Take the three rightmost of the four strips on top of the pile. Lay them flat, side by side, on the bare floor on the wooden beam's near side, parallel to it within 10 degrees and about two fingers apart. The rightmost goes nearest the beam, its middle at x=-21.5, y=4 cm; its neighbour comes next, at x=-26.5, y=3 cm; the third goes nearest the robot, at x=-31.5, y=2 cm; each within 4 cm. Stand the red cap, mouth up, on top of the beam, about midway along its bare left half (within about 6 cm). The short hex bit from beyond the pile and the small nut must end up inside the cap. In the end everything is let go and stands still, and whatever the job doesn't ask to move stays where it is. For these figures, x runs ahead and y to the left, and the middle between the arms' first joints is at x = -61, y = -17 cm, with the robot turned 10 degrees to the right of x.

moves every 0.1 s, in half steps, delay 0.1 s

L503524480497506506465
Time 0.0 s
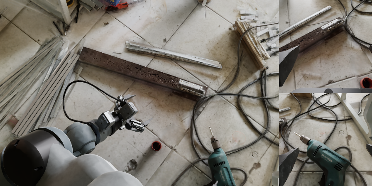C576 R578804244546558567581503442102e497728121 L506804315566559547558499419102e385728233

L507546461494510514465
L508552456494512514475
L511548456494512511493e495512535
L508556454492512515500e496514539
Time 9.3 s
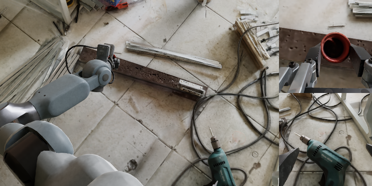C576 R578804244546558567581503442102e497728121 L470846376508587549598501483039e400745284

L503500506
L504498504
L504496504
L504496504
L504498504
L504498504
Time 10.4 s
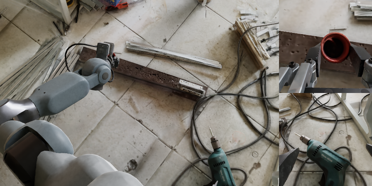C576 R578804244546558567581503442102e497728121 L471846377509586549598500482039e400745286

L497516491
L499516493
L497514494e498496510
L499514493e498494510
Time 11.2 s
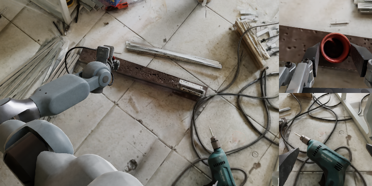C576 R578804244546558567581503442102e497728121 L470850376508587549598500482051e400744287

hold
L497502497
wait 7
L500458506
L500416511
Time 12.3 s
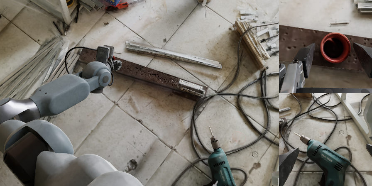C576 R578804244546558567581503442102e497728121 L470849374508587548598501482060e401744287

L500434550506488497500
L499482569509476497500
L497508561506476500500
L495510568506478500500e549522525
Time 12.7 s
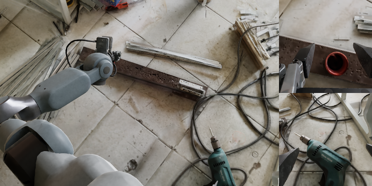C576 R578804244546558567581503442102e497728121 L469841383503586551600501492060e402745289

L494512575507476499500e556522530
L492514571506476500500
L492518571506474500464
L492518571507474499464
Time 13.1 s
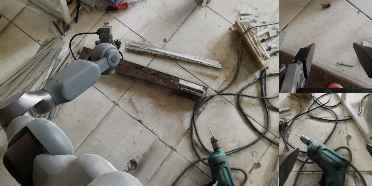C576 R578804244546558567581503442102e497728121 L468845398493583555599501511050e414750294

L493516562506476500475
L493510537503486500493
L498510530
L493516531501498501500
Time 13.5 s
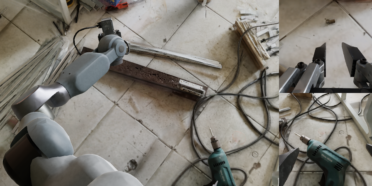C576 R578804244546558567581503442102e497728121 L467848407488582556598500522025e424752298

L493514531
L495512524500496500500
L495510521
L499506520
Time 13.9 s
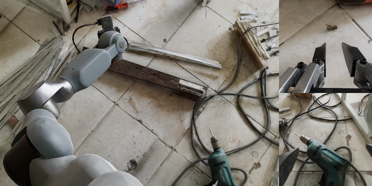C576 R578804244546558567581503442102e497728121 L465850412486582556597500523025e428752301

L498506516
L498506516
L498506516
L500504514503498500500
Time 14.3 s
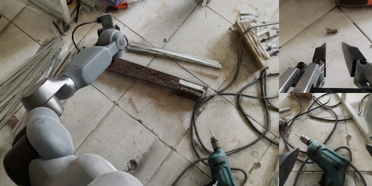C576 R578804244546558567581503442102e497728121 L465852414486582556597500523025e430751303

L501500510
L503500503
L501498504
L501498504
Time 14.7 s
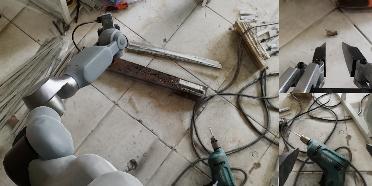C576 R578804244546558567581503442102e497728121 L465853415486581557597500524025e431751304

L501496504
L503496506
L501498504
hold
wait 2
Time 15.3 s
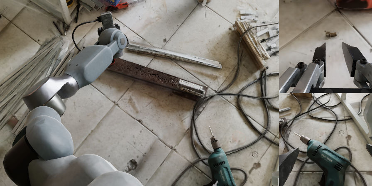C576 R578804244546558567581503442102e497728121 L465852415486581557597500524025e433751305

hold
L495520521
L492538544
L488534534
L488524514
L493520504
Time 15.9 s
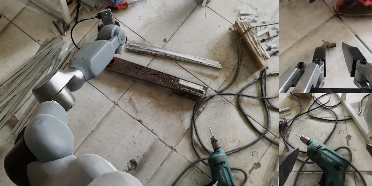C576 R578804244546558567581503442102e497728121 L464858422486581557597500524025e439749310

L499514501
L500506500
L500506494497500500483
L500506494497500500483
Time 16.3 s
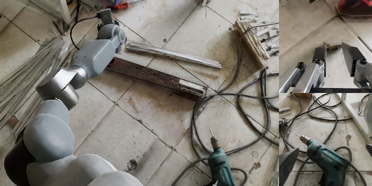C576 R578804244546558567581503442102e497728121 L464859423486581557597500524019e441749311

L497506494499500501489
L499504496499500501495
L499504496499500501495
L499504496499500499495
L500494492
L500482489
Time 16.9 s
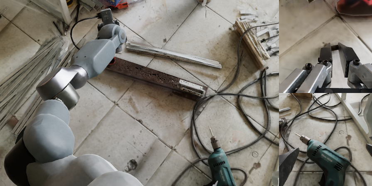C576 R578804244546558567581503442102e497728121 L464859422486581557597500524013e439749310

L505452482
L511424476
L514442489
L514472503
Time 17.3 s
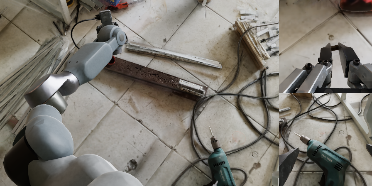C576 R578804244546558567581503442102e497728121 L465850417486582556597500524013e432750306

L501490507
L498492507
L498492507
L498492507
L498494507
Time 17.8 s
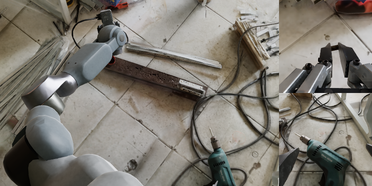C576 R578804244546558567581503442102e497728121 L465850417486581556597500524013e430751304

L500498503
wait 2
L505478465
L508456429
L515460423490504498490
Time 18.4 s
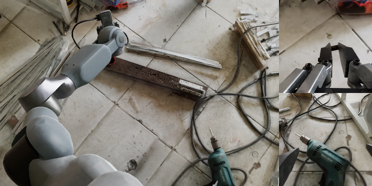C576 R578804244546558567581503442102e497728121 L464847413485581556597500525013e427751302

L516470433480506494490
L511472451475504494490
L506482453472504494490
L508486454471506492490
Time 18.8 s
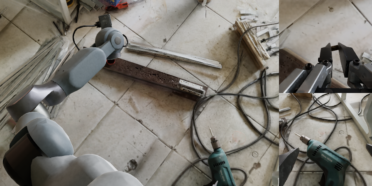C576 R578804244546558567581503442102e497728121 L468841397491591540598501521013e420750298

L504488452469506493490
L504492452470504495490e475472532
L507492455473504495490e472466537
L498494477486506500490
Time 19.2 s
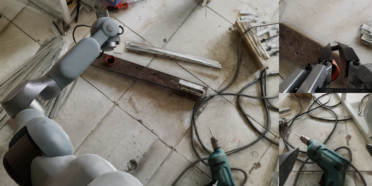C576 R578804244546558567581503442102e497728121 L468840386496598519598500518013e416747301

L504504475
L504506466e470482503
L504506463e464474509
L499504473
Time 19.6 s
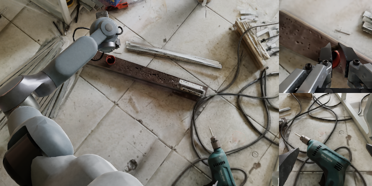C576 R578804244546558567581503442102e497728121 L469840381497598517598500518013e412744303

L504506475
L502506476e481482509
L502504479e481478515
L498502483
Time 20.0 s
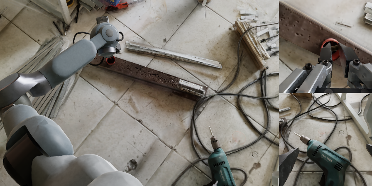C576 R578804244546558567581503442102e497728121 L469840377497598517598500518013e409741304

L503504480
L502506482
L500504489e493488510
L502504493e494488511
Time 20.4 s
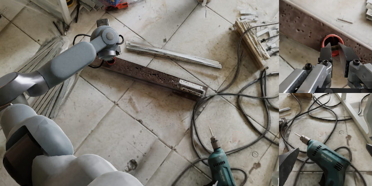C576 R578804244546558567581503442102e497728121 L470841374497599517598500517013e407740305

hold
hold
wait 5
L499508499
L499514499
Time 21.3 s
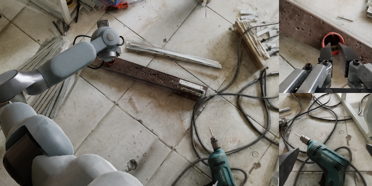C576 R578804244546558567581503442102e497728121 L470841375497599517599500517013e407739306

L499516499
L500516500
L500514500e500492511
L499512499e498488513
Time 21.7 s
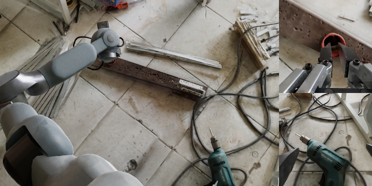C576 R578804244546558567581503442102e497728121 L470845374497599517599500517013e407739306

L496508501
L497504500500500500514
L499502501500500500507
L497500500500500500505
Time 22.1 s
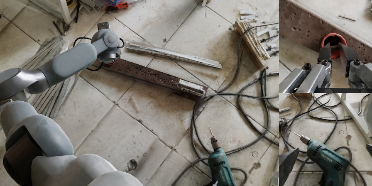C576 R578804244546558567581503442102e497728121 L470846374497599517599500517020e407738307

hold
hold
hold
hold
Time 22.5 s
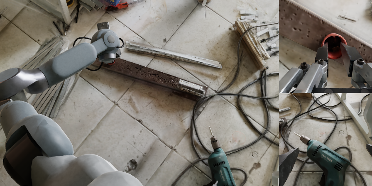C576 R578804244546558567581503442102e497728121 L469846374497599517599500517020e405736307

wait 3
L480478511506506500500
L460454521513512502500
L441470531518518502500
L441498528520520501500
L434514518514518503500
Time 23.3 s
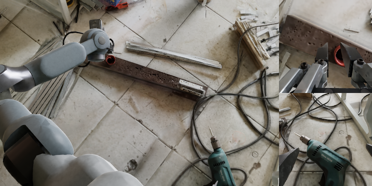C576 R578804244546558567581503442102e497728121 L462840380500596527600498507020e398730307

L436512522514518503500
L431510529518518502500
L430514525517518503500
L429514523515518505500
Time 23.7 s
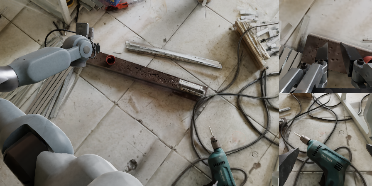C576 R578804244546558567581503442102e497728121 L448842387505591541600499491020e389721306

L427514528518518505500
L427516525517518503500
L427518522515518505500
L424514527518518505500
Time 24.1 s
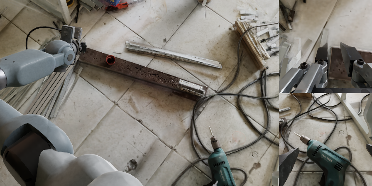C576 R578804244546558567581503442102e497728121 L438843393510586550598501479020e385716306

L427514525517516503500
L424516525515518505500
L431516529517518503500
L436516525515514505500e502522484
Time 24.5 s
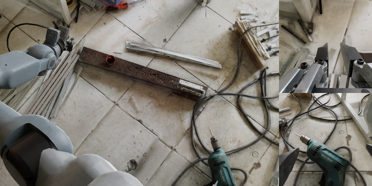C576 R578804244546558567581503442102e497728121 L424845400518577561593506464020e384715305

L460514510508506503500
L480514519506502500500
L491516525
L489518524503502500500
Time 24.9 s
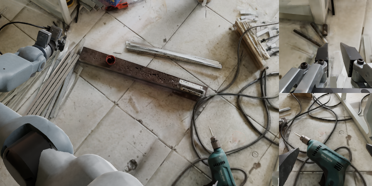C576 R578804244546558567581503442102e497728121 L419847403520575563591509461020e385719303

L491514520
L491514517503502503500
L495512513
L497510511503502500500
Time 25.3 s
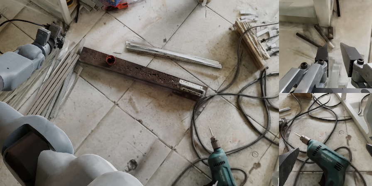C576 R578804244546558567581503442102e497728121 L418850407521574564591510459020e389723304

L497510511
L495512513
L497508508
L498504504
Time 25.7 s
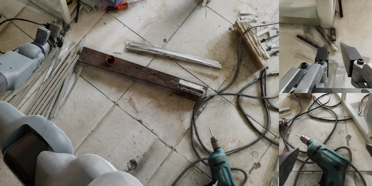C576 R578804244546558567581503442102e497728121 L417852409521573565590511459020e391725304

hold
L504502499
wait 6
L512516522496500501500
L523532545493500504500
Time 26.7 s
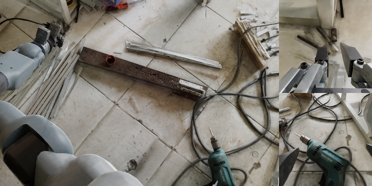C576 R578804244546558567581503442102e497728121 L418854410521575563590511458020e394727305

L518522549494498503500
L502514531
L492518515
L494516503
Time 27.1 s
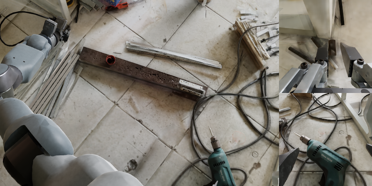C576 R578804244546558567581503442102e497728121 L421858416520577561590510458020e402732309

L494506503
L494504497500500500487
L496504496500500500487
L497502497499500501492
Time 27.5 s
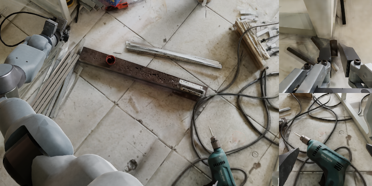C576 R578804244546558567581503442102e497728121 L421859417520576562590510458011e404734309

L494502497
L496502498
L496502498
L496490496
L496480493
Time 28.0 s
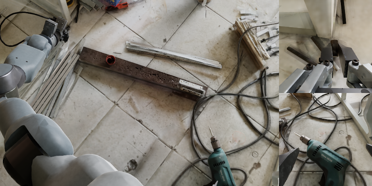C576 R578804244546558567581503442102e497728121 L420859416519577561590511458011e401731309

L492450483
L491428473
L499452479
L514486489
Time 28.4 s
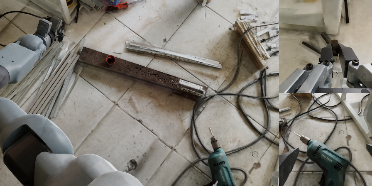C576 R578804244546558567581503442102e497728121 L417849412518577561590512458011e392724307

L511498498
L503496503
L503496503
L501496504
L500498503
hold
L522484488
L545472472
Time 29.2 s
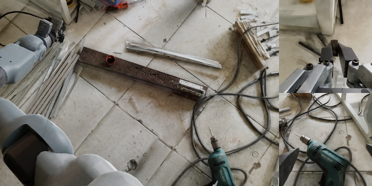C576 R578804244546558567581503442102e497728121 L419848411518577562591511459011e389721307

L563468459
L546482467
L543488467490502501490
L549488462481500504490
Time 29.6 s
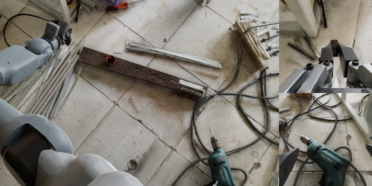C576 R578804244546558567581503442102e497728121 L427844404517579559590511459011e386716307

L565482464480500502490
L565488461479500504490
L569490460477502505490
L569488465479502504490
